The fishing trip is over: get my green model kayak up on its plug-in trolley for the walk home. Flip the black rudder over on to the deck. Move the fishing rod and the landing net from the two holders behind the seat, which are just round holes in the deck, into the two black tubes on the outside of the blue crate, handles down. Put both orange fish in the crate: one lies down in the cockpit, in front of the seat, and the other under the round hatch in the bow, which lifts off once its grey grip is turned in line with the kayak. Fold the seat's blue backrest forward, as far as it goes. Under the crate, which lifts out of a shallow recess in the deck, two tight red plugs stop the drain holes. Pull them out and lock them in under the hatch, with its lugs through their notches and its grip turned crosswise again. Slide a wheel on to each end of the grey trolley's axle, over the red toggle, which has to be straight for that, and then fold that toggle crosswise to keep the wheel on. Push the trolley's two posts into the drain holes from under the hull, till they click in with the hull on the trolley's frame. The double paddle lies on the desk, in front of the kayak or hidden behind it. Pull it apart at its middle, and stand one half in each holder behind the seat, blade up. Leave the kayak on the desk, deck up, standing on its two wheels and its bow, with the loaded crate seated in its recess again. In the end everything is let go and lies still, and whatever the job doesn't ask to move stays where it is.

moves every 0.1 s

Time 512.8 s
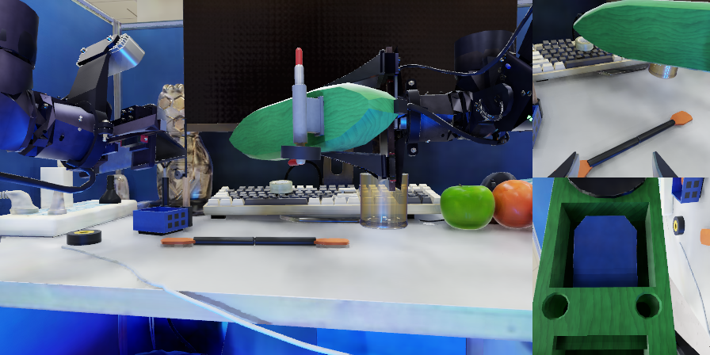C502 R517487377402502519500599488076 L472498367557518580582488444045

R500483499509499500490 L475517508489492506500
R500483499510499501490 L479514508491493505500
R500482499510499501490 L478515508490492506507
R500482499510499501490 L476515509489492507507
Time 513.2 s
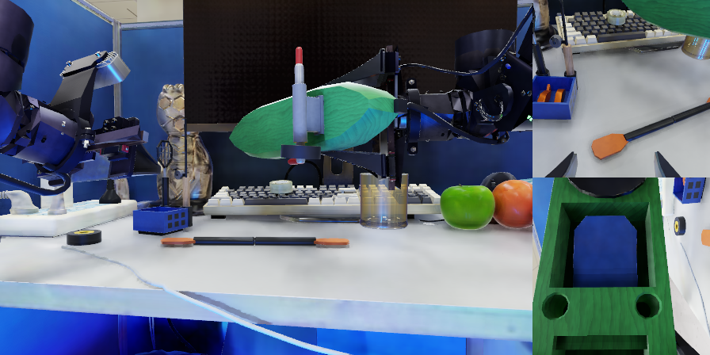C502 R517487377402502519500599489076 L463503370545531584589489456049

R500484499508499500490 L479513508491493505500
R500484499508499500490 L477515508490492505500
R500484499508499500490 L475516508489492506500
R500483499510499501490 L479513507491493505500
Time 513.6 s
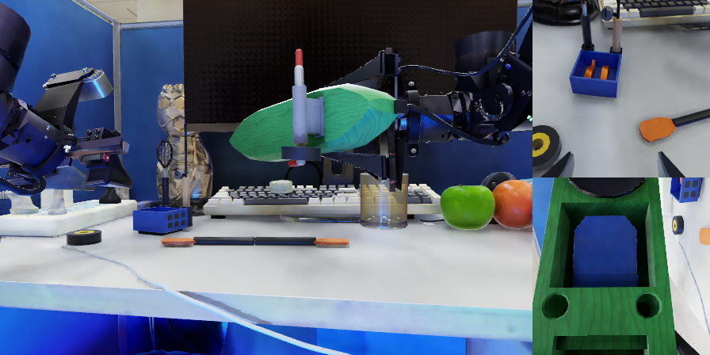C502 R517487377402503519500599487076 L452507374532543584595491469051

R500482499510499501490 L479514507490493505507
R500482499510499501490 L481513507490494505507
R500484499508499500490 L479515507490493505505
R500484499508499500490 L488513502493496503500
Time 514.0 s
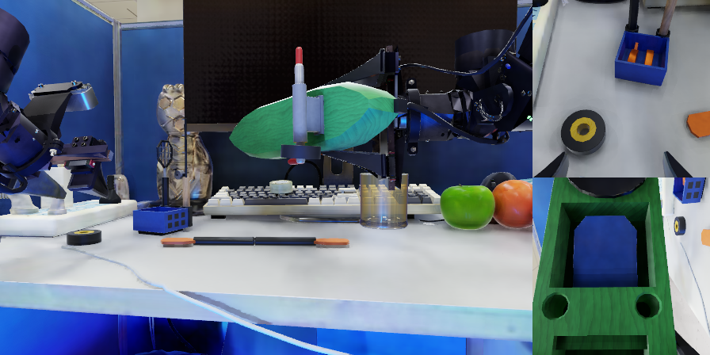C502 R517487377402502519500599488076 L443510377520553583598495480058

R500484499508499500490 L492511502494497502500
R500483499510499501490 L493509503495498502500
R500482499510499501490 L491509503495497502500
R500482499510499500490 L493509502495498502500
